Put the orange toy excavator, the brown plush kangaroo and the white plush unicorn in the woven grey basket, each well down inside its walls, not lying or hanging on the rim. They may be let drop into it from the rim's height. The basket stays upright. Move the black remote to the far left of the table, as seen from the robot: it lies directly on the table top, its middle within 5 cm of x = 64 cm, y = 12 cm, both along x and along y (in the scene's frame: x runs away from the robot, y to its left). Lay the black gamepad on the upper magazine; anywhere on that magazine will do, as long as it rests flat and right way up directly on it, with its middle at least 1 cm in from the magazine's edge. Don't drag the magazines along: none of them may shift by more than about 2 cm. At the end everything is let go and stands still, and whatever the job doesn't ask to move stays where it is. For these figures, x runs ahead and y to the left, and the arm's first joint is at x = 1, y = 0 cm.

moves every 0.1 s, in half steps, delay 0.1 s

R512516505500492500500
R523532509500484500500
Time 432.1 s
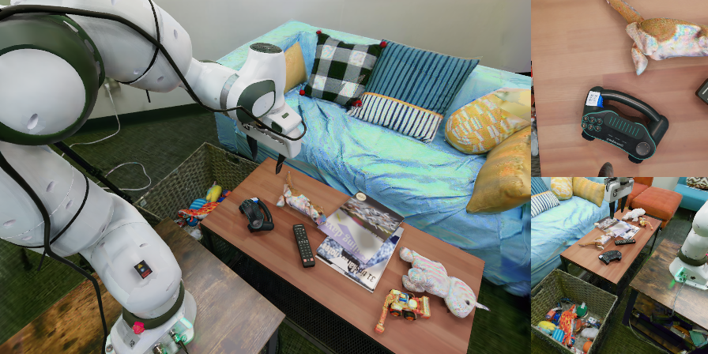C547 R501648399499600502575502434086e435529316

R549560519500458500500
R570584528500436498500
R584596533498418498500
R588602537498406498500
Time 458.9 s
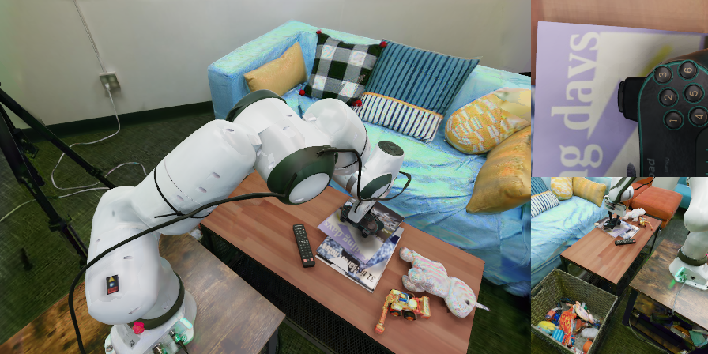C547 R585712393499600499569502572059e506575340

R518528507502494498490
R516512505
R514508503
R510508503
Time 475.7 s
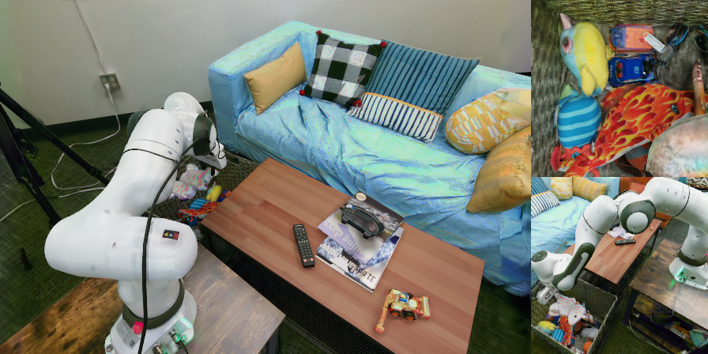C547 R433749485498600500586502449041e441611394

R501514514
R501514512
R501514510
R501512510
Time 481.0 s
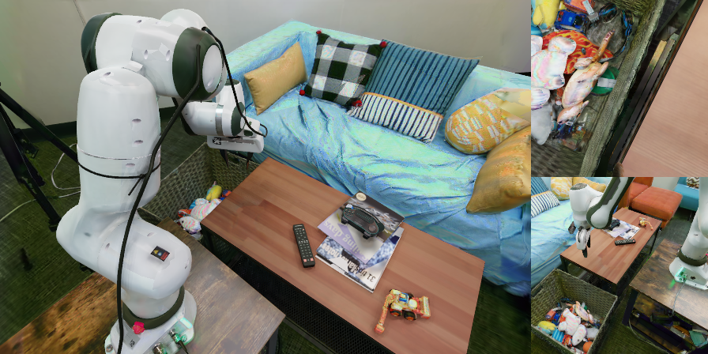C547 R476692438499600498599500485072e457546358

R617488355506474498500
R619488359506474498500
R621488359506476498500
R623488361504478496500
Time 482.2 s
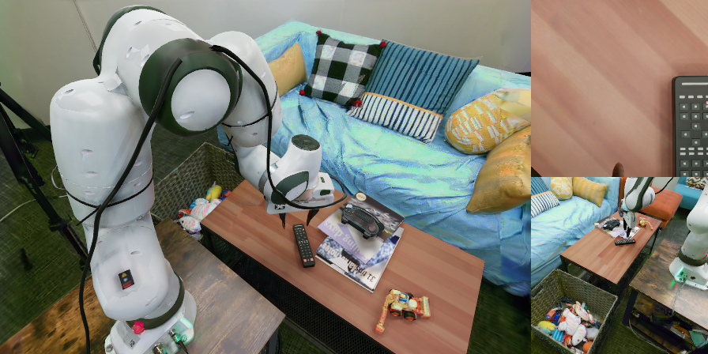C547 R525694376498600498599503514072e469538334

R548494477504496494500
R537494492504498494500
R528494502
R522496507
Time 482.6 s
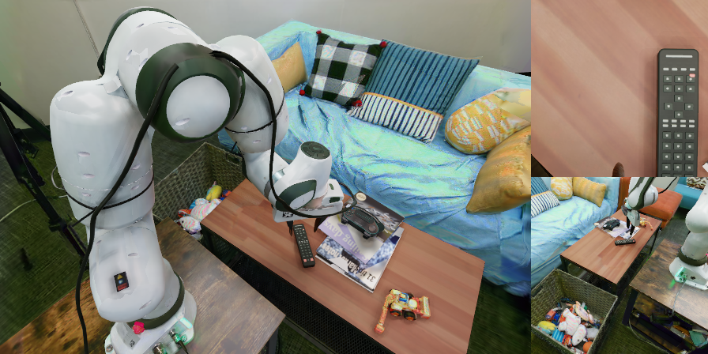C547 R530694370498600499599502517072e470538332

R519496509
R519496509
R519496509
R518496507
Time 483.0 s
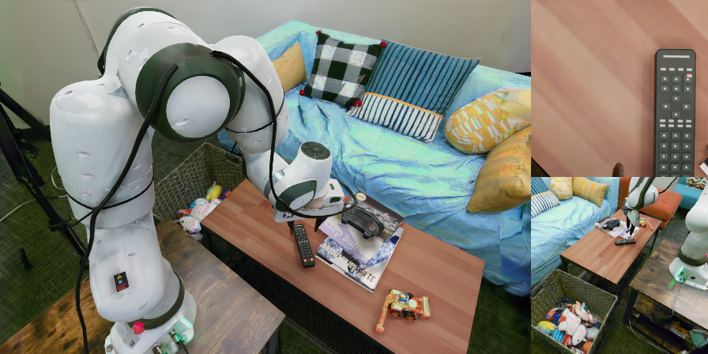C547 R530693371499600500599501517072e470538332

R514498505
R512498503
R508500502
R504502502
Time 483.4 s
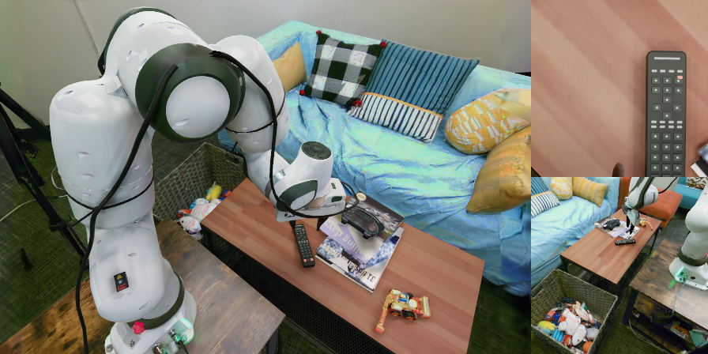C547 R532693371500600501599500516072e470538332

hold
R498504502
R498504502
R498504502
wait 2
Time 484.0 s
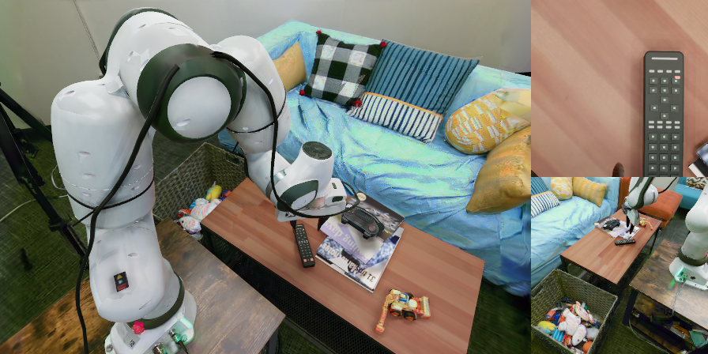C547 R533693371500600501599500516072e470538332

hold
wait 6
R502518502498500500495
R502538506498500500495
R503570512
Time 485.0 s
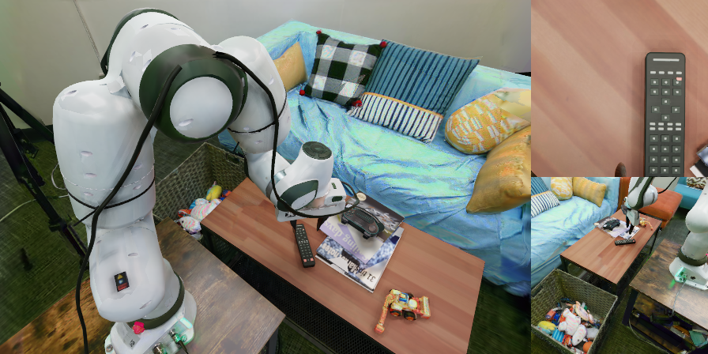C547 R532694372500600500599500517069e471539333

R507598516
R507612516
R509618515
R509604511
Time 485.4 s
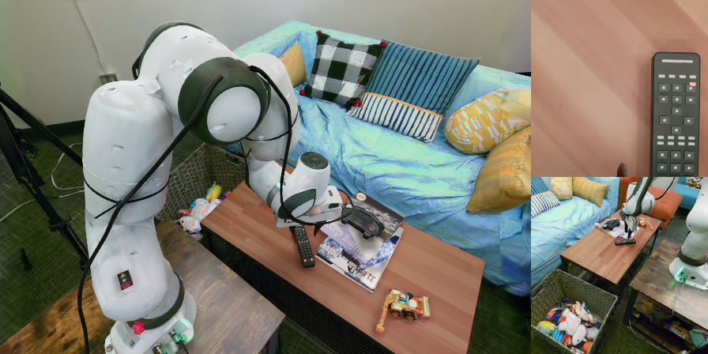C547 R532705373499600500598501517068e479545339

R509588509
R509566509
R509550509
R507530508
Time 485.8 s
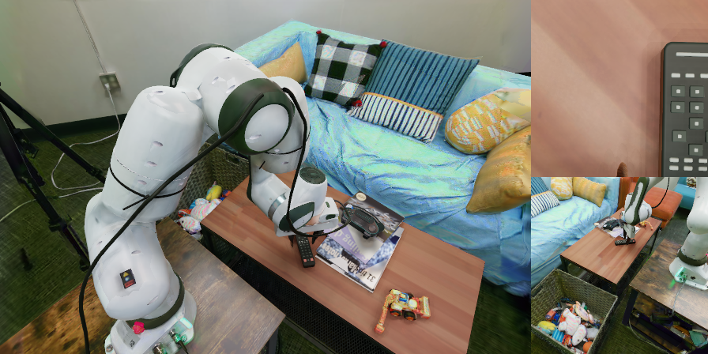C547 R532718373499600499598501517068e487554344

R506514506
R506506506
R504500504
R502500504
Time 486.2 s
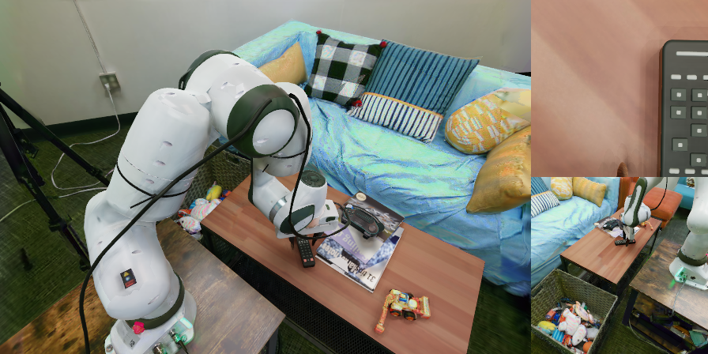C547 R533721374499600499598501517068e489557346

hold
hold
hold
R498500500500500500460
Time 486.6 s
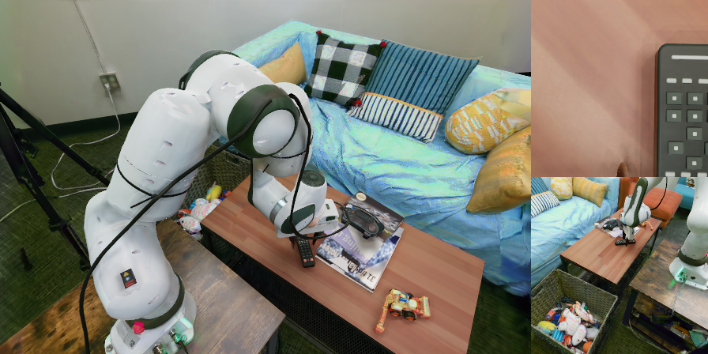C547 R533721375500600500599500517068e489557346

R498500498500500500460
R498500498500500500460
R498500498500500500460
R498500498500500500460
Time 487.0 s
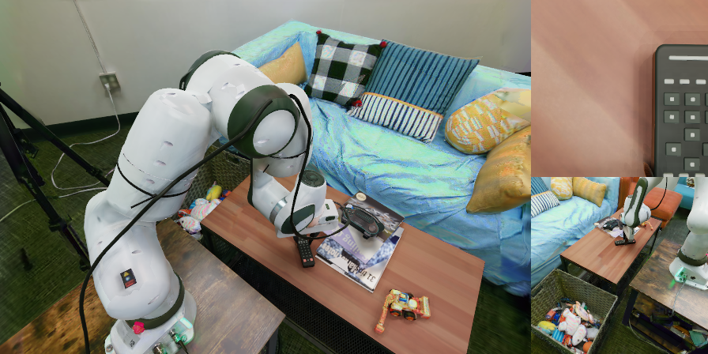C547 R533721375500600500599500517041e489557346

R498500498500500500460
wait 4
R498480498
R498460498
R498416498
R500374500
R493342516500492502490
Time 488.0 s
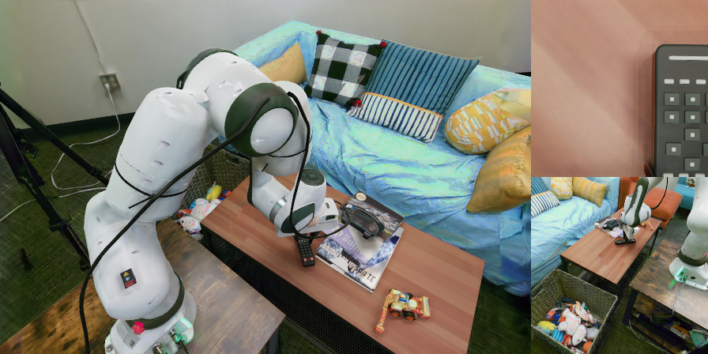C547 R534718375501600500599499517041e487555345

R484326531500484504490
R469346572500466504490
R457372606500454504490
R447416641498438504490
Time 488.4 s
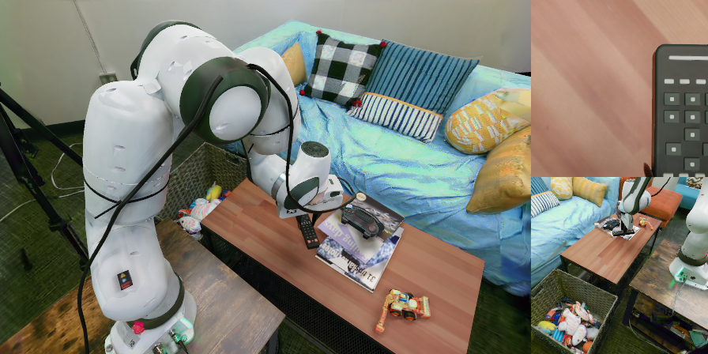C547 R533698382501600500597499525041e477544339

R444452667498426504490
R449476681498416504490
R456488690498410504490
R464504692498410504490
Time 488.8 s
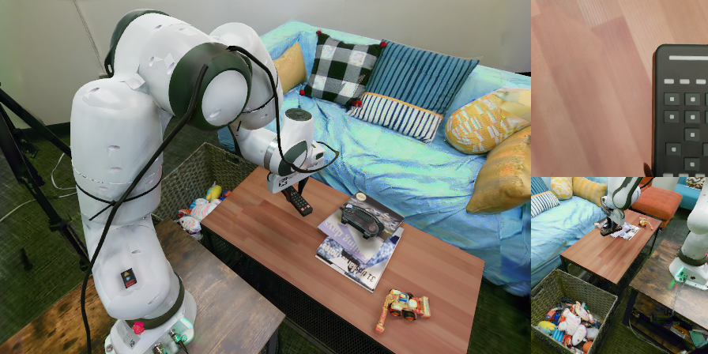C547 R524690406501600501582498558041e471542342

R470514697496412504490
R474540691496420504490
R475560685498428504490
R483590653498444506490
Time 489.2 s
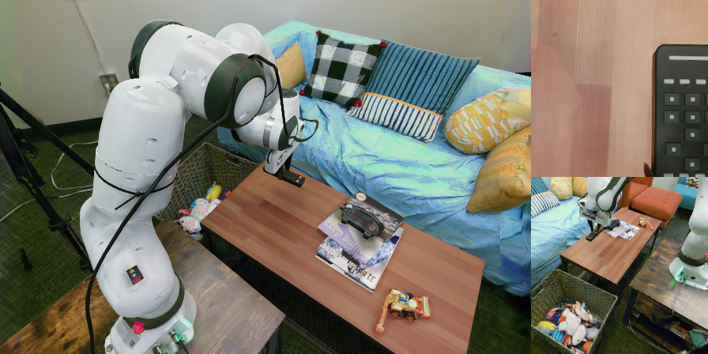C547 R516691433502600501550498586041e475550352

R490610626498458506490
R501616584498474504490
R511612555498486504490
R516592535498492502490
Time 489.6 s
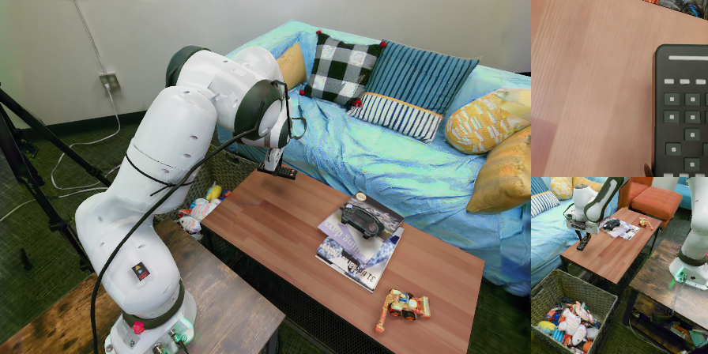C547 R512707449500600500533500594041e482565363

R518572529
R516548527
R514532527
R512514525
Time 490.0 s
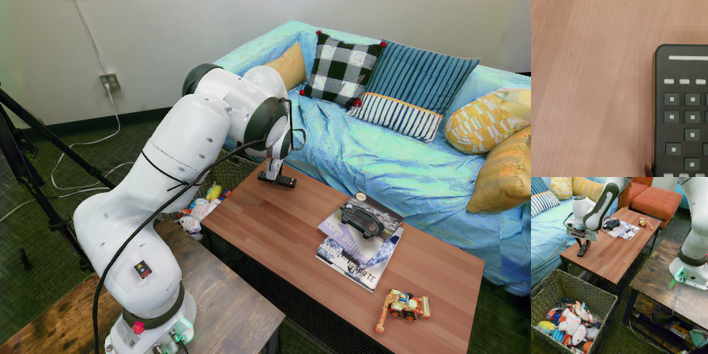C547 R512720450499600499532502595041e485575368

R513502523
R511500519
R509498517
R507498512
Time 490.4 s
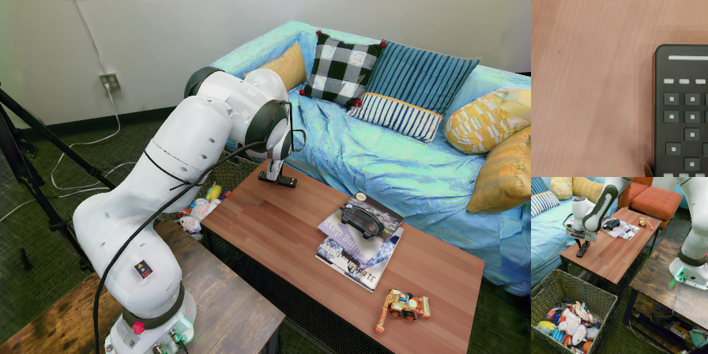C547 R513721452499600499531501595041e485576369

R504498508
R502498504
hold
R498498498500500500526
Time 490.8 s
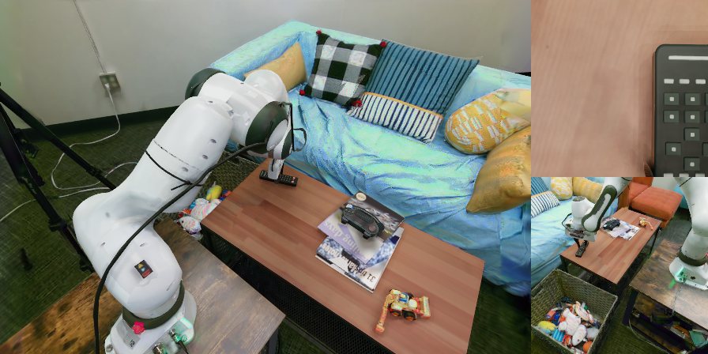C547 R514721453500600500530500595041e485577370

R496498498500500500526
R496498496500500500521
R498498496
R498498496
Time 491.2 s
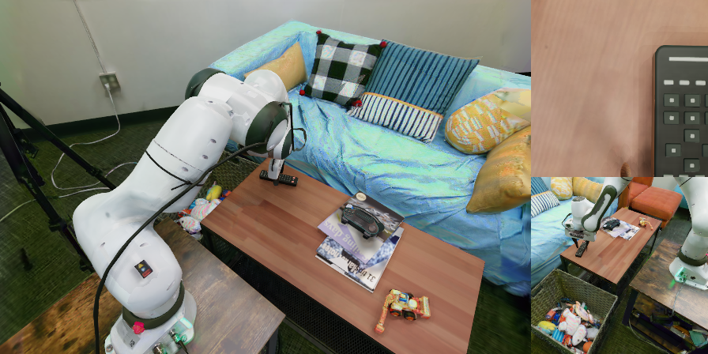C547 R514721454500600500530500596065e485577370

R498498496
R498498496
R498498496
R498498498
R496498498
R496498498
R498498498
hold
hold
R500496500
R500496498
R500496498
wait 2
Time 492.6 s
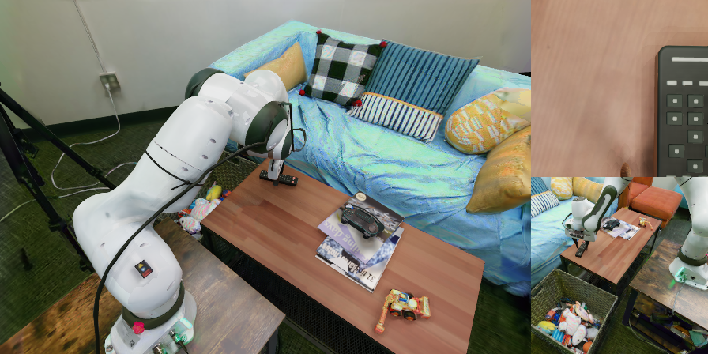C547 R514721453500600500530500596065e485577370

hold
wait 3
R500480500
R500460500
R502418498
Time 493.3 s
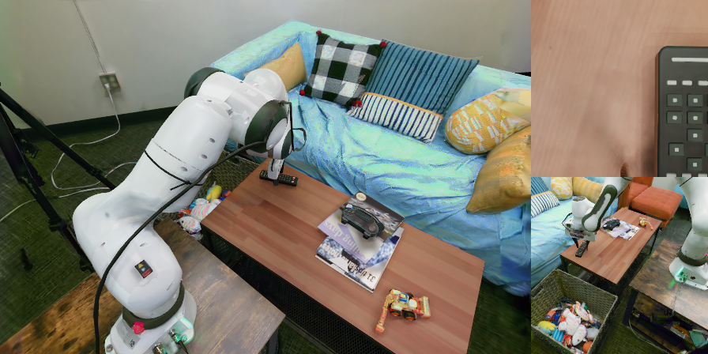C547 R514720453500600500530500595065e485576369

R502384492
R514358465
R526346437494498504500
R551368393494498504500
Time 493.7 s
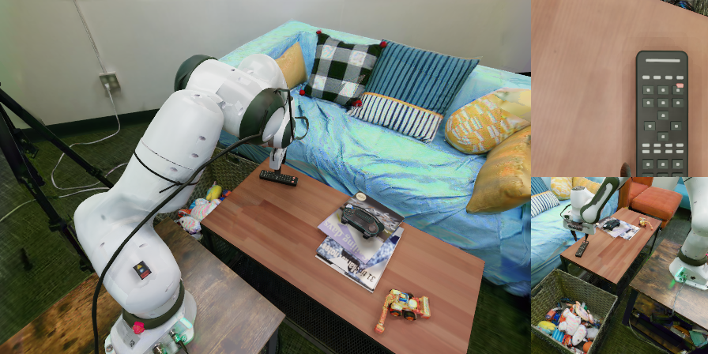C547 R516705454501600502530497595065e483567364

R571394360494498504500
R584438335496498504521
R589470323496498504521
R589492325496498504510
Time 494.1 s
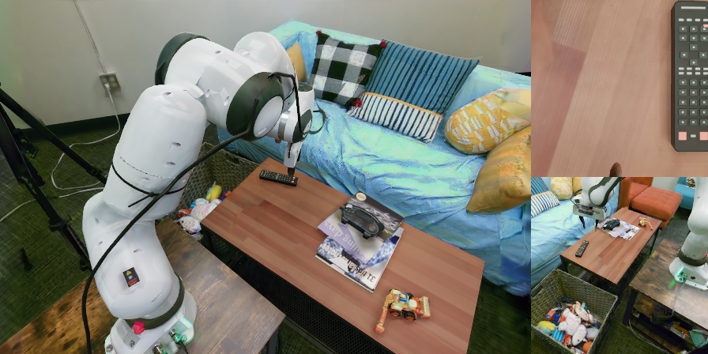C547 R529690435501600501531499595080e482554351

R588500337
R590502345
R593502351
R597500352
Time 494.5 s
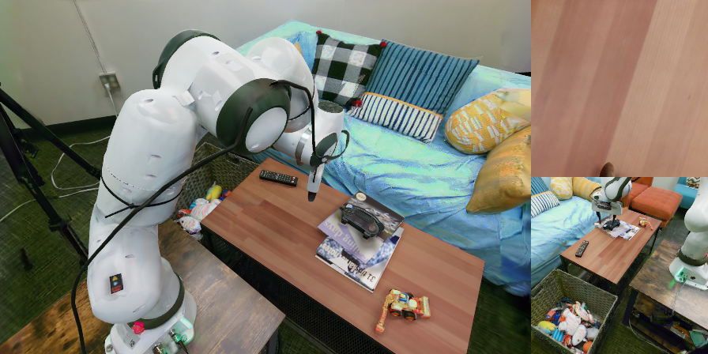C547 R545690408499600498531502595085e485549339

R601500352
R603502352
R605502354504494498500
R607504356504494498500
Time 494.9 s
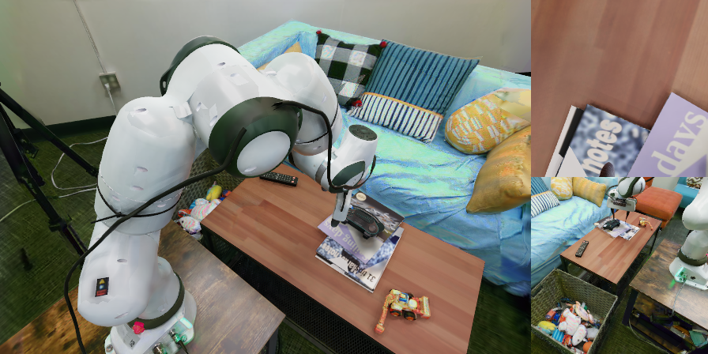C547 R561691382499600498531502595085e488548329

R609506358
R613510361
R619514363
R616520373
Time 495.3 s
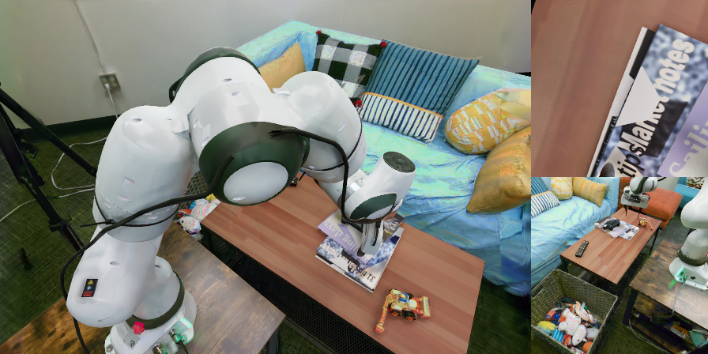C547 R575690356501600499530501595085e491549320

R612522379504498506500
R603524396504498506500
R596522408504496506500
R583522427504496506500
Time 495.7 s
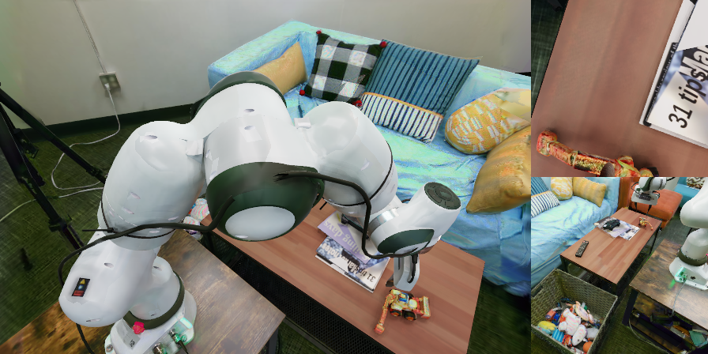C547 R590690335502600499530501595085e496553312

R572520440504496506500
R557518459504498506500
R546518471502498506500
R533516488502498506500
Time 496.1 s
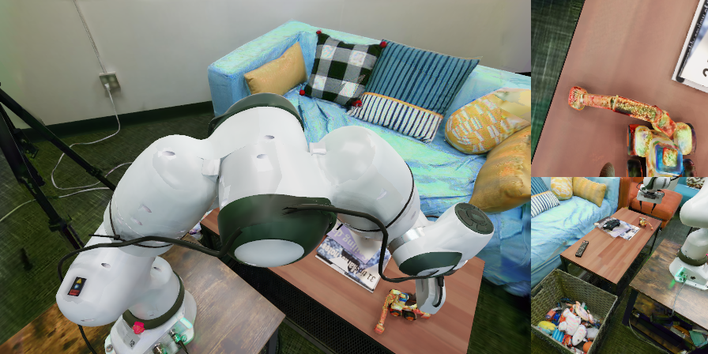C547 R598691324502600499530500595085e500558308

R522514497502498506500
R516514503502498504500
R514512503
R512512503
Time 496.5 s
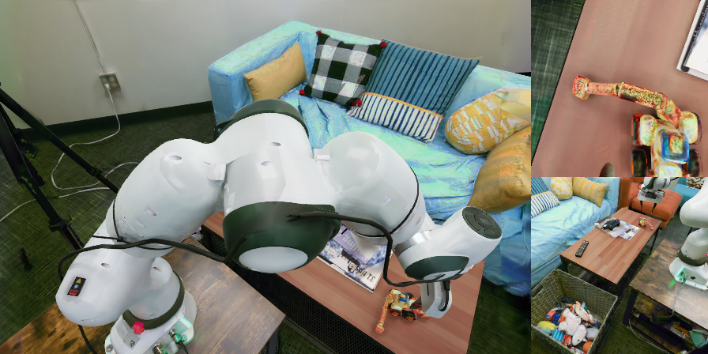C547 R600692323502600499530501595085e501559307

R512512503
R512512503
R512508505
R508504504
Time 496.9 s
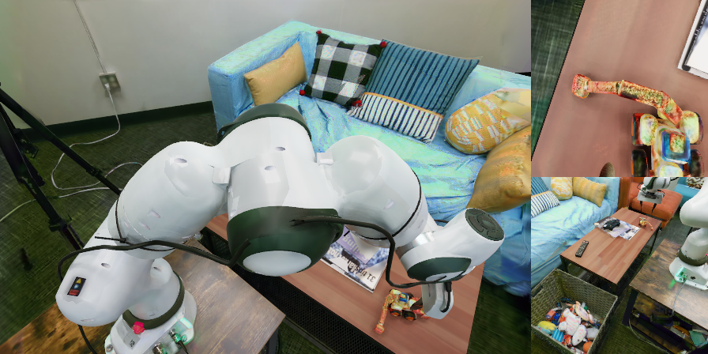C547 R601693323500600499529501596085e502561307

R504500502
hold
R498496496
R496498496
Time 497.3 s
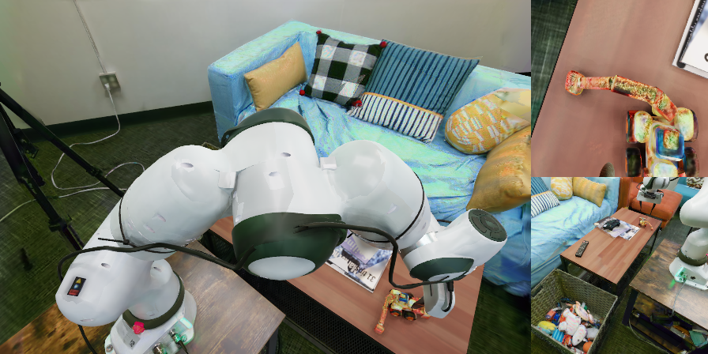C547 R602694324500600500529500596085e503562306

R496498496
R496498498
R496498500
R496498500
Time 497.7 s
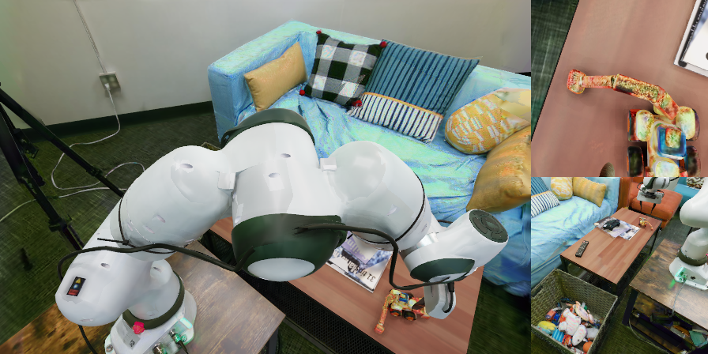C547 R602693324500600500529500596085e503562306

R496498500
R496498498
R492518504
R489536509500498502500
R489564511
R495586512500496500500
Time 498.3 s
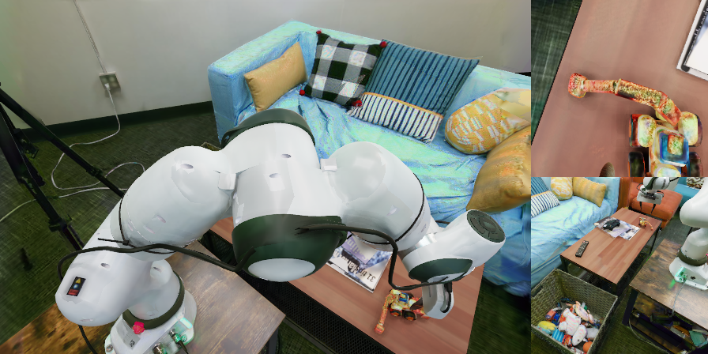C547 R601695324499600500528501596085e504563306

R503588510
R511584509
R518568505500502494500
R524552501500502492500
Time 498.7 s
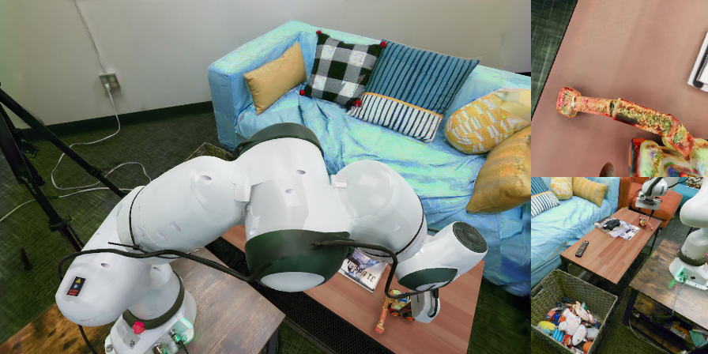C547 R597707325496600500526501597085e507568305

R524534499498502492500
R524520499498502494500
R522512499498502494500
R522508499496502494500
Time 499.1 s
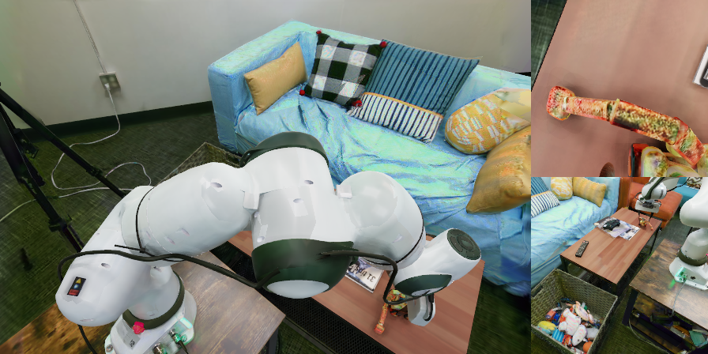C547 R598711325497600501526500597085e509571305

R520508499496502494460
R518510499496502494460
R516510501498502496460
R510508501500502498460
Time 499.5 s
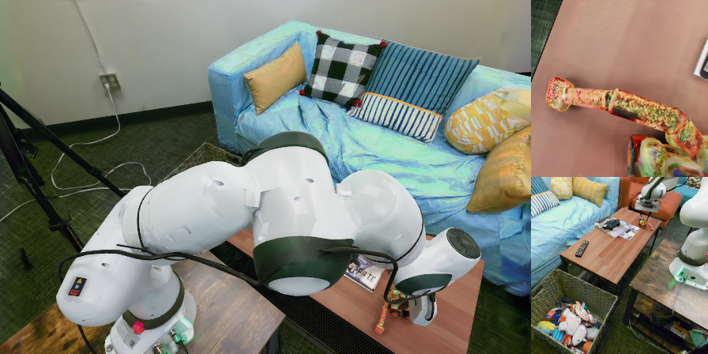C547 R599711325499600500526500597045e509571306

R508504500500502498462
R502504498500502500477
R500504498500502500479
R498504500500502500480
